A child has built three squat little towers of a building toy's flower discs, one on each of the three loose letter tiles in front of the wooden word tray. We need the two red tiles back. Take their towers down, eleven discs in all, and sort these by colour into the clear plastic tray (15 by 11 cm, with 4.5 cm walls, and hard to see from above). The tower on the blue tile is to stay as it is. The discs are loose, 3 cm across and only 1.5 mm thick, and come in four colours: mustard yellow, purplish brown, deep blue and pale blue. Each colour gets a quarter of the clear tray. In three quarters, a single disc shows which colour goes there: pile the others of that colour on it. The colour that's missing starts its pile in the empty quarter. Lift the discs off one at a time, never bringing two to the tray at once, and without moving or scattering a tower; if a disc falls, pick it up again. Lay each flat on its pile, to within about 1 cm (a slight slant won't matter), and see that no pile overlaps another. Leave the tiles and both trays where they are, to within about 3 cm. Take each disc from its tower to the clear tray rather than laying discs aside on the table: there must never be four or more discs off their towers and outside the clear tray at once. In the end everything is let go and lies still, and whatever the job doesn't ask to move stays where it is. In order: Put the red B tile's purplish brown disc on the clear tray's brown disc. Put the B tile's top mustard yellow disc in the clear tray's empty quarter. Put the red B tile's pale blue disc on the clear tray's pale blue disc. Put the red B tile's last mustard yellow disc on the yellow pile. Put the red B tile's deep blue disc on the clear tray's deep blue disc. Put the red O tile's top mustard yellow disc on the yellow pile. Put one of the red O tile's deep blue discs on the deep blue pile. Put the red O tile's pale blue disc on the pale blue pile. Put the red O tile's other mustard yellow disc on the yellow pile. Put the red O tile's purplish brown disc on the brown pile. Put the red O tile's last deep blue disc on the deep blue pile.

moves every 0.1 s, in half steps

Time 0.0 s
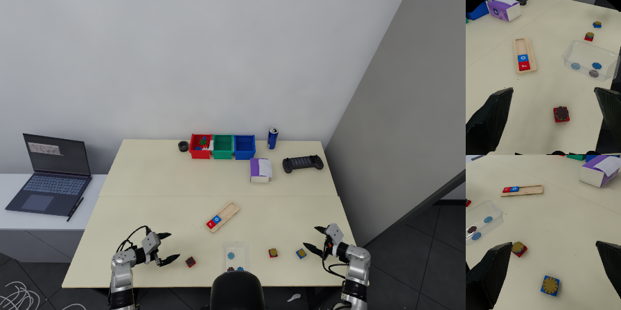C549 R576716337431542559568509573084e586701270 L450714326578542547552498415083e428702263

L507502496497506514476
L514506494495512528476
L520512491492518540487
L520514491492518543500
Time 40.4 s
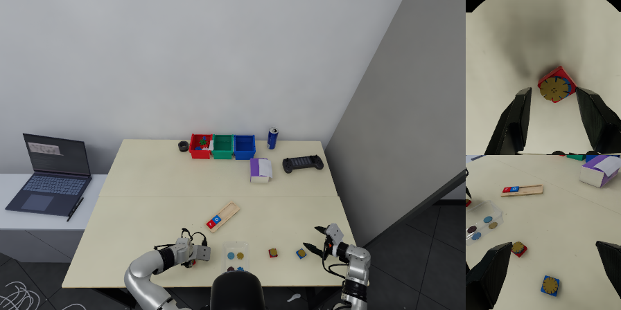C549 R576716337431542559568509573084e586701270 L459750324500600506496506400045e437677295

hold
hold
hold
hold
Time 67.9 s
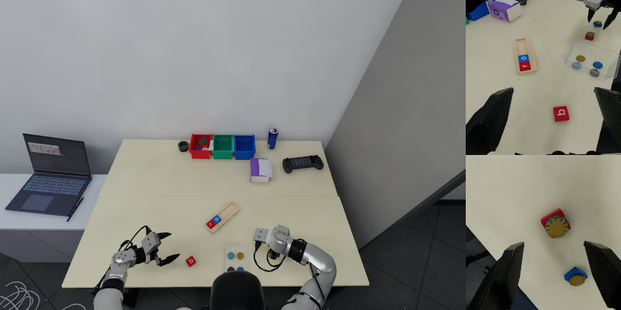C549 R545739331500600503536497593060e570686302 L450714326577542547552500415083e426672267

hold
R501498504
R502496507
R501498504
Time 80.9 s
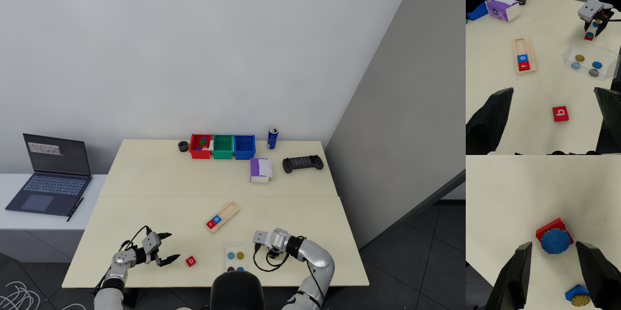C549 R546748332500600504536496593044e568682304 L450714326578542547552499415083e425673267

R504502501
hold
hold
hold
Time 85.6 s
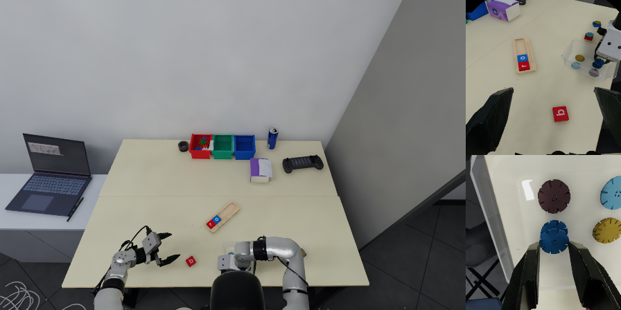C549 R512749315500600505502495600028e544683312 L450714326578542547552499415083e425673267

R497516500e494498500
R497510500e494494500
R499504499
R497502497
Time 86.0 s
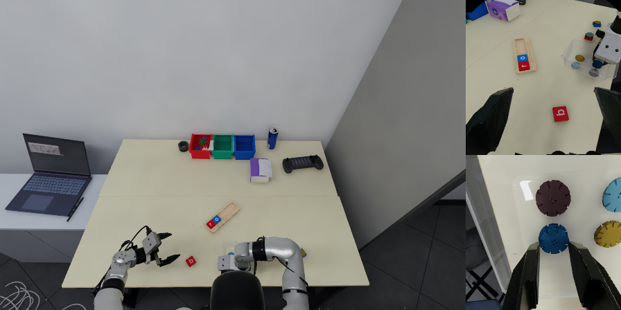C549 R512750316500600506502494600028e544683312 L450714326578542547552499415083e425673267

hold
hold
hold
hold
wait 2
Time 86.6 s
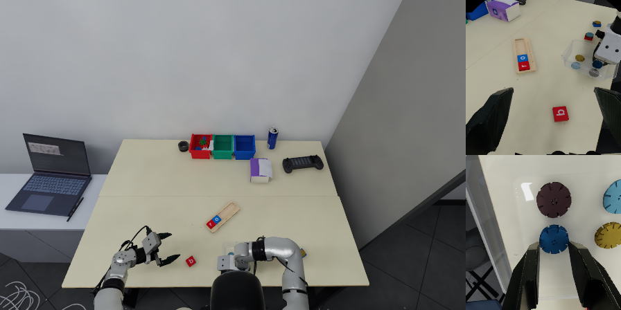C549 R512750316500600505502495600028e544683312 L450714326578542547552499415083e425673267

R499500499500500500514
R500500500500500500509
hold
hold
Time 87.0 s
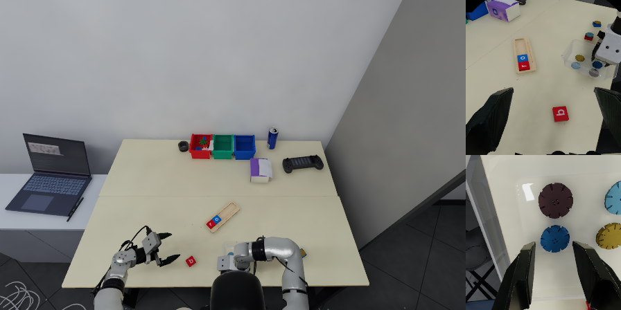C549 R512750315500600505502495600037e544682312 L450714326578542547552499415083e425673267

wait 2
R501470501
R500438500
R511428503497508500508
R524438501494514500508
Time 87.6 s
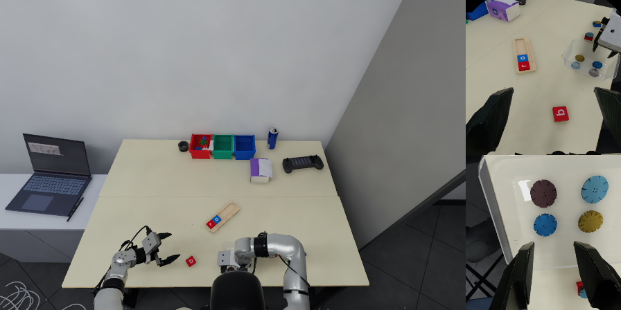C549 R512742317500600507504493600039e545677312 L450714326578542547552499415083e425673267

R548466513494522500505
R561486523496524501500
R553500523499518501500
R556502529501516499500
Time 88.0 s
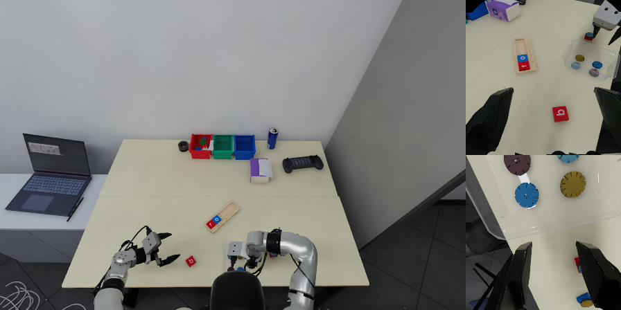C549 R523738321501600505519495598044e554674310 L450714326578542547552499415083e425673267

R560502530500518500500e538486487
R557504527500518500500e532484487
R558506529500518500500
R561506532499520499500
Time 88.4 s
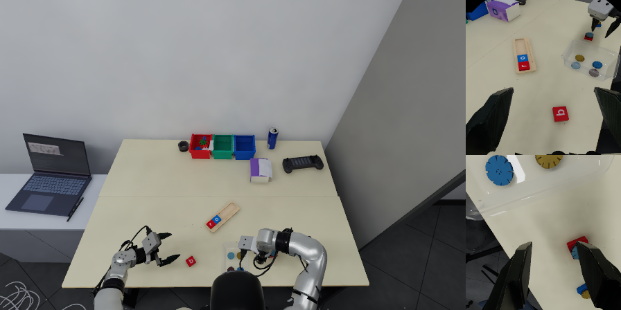C549 R533738325501600503530497595044e560672307 L450714326578542547552499415083e425673267

R557502533501518499500
R554510530501510499500
R548516528
R543516525
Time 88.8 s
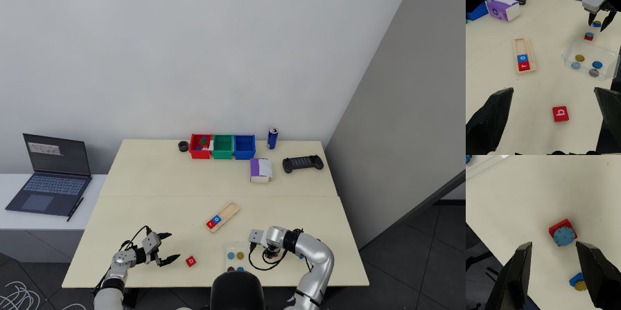C549 R542739330501600504536496593044e564672305 L450714326578542547552499415083e425673267

R527524515
R519528510
R513530507
R507524507
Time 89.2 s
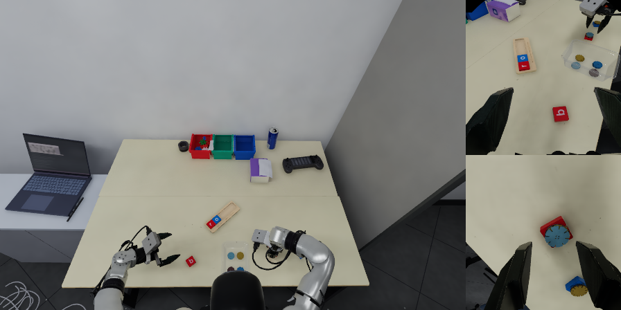C549 R544744332501600503536497593044e565674305 L450714326578542547552499415083e425673267

R507522504
R509520506
R509518506
R507518507
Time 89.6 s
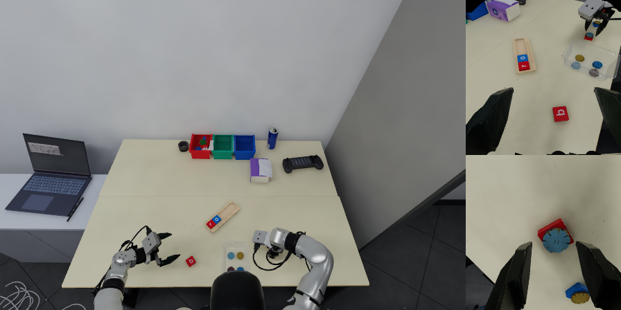C549 R545747332501600503536497593044e565676306 L450714326578542547552499415083e425673267

R507516504
R506510503
R504506501
R503504500
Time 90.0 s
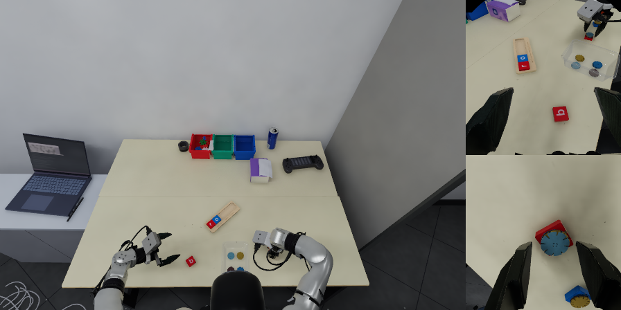C549 R546748332501600504536496593044e565676306 L450714326578542547552499415083e425673267

R503504500
R503502500
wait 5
R501500501500500500478
R500500500500500500478
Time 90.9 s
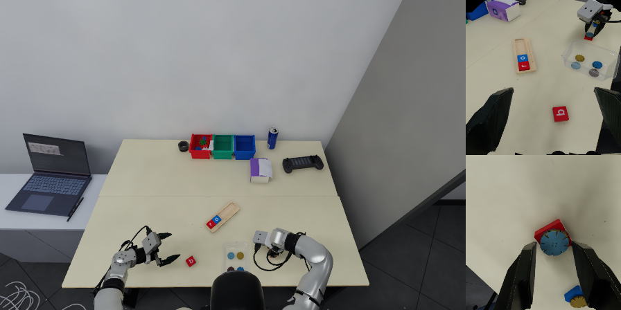C549 R546748332501600504536496593031e565677306 L450714326578542547552499415083e425673267

R500500500500500500487
R499500499500500500495
R499500499500500500495
R499500499500500500495
R499496499500500500505
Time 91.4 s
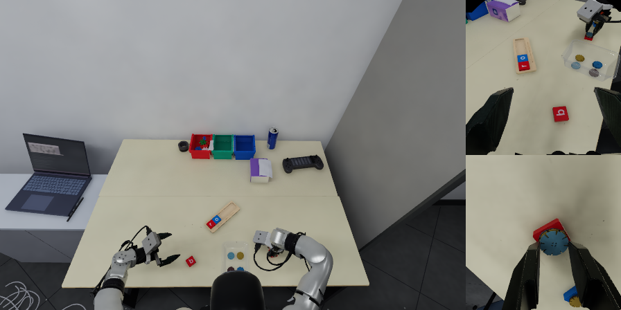C549 R546748333501600504536495593027e565676306 L450714326578542547552499415083e425673267

R499490499
R497446500
R499402501
R499422499
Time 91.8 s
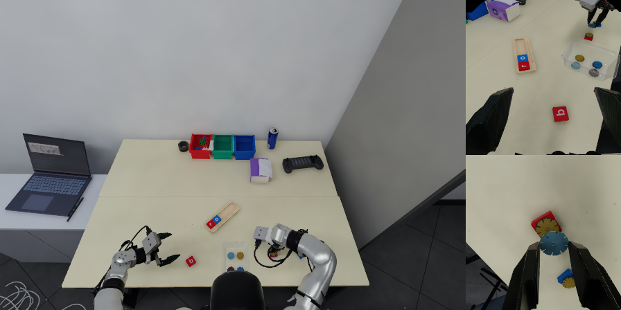C549 R546740334502600506536494593027e566671305 L450714326578542547552499415083e425673267

R500468492
R498498493
hold
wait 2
R469500498499494501500
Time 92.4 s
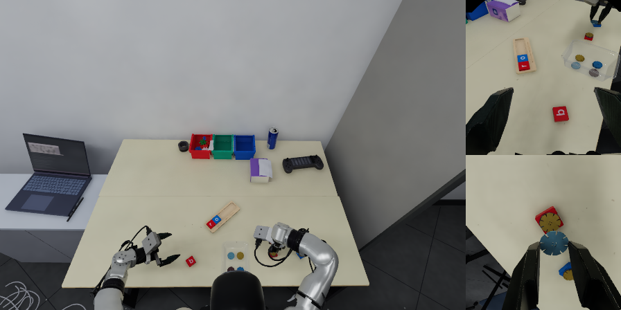C549 R546736333502600504536495593027e566669304 L450714326578542547552499415083e425673267

R439502497500486500500
R428502497500482500500
R426500498501484501500
R424500498501484501500
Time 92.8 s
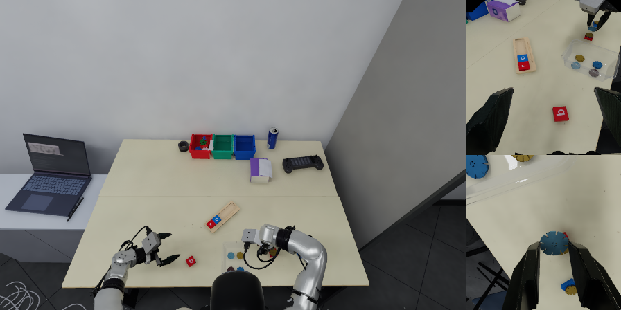C549 R533737331501600503525497597027e558670308 L450714326578542547552499415083e425673267

R424500498501484501500
R425500500503484500500
R424500501503482500500
R425502500503484500500
